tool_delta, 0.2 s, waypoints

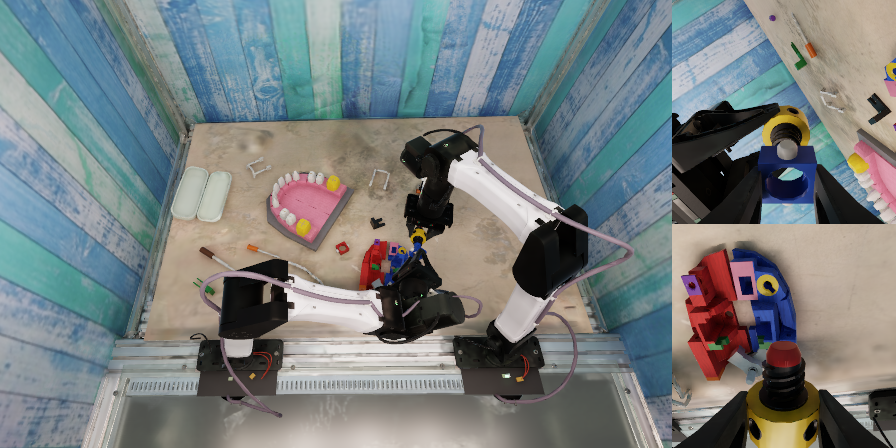R 180 769 417, -10 98 -17, 97 6 -25, 36. L 166 759 353, 23 32 92, -54 83 -14, 28. Camera 924, -2 86 50, 100 2 0

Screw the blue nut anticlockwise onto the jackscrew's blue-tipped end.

R500500500500500500464 L498498507500500501489
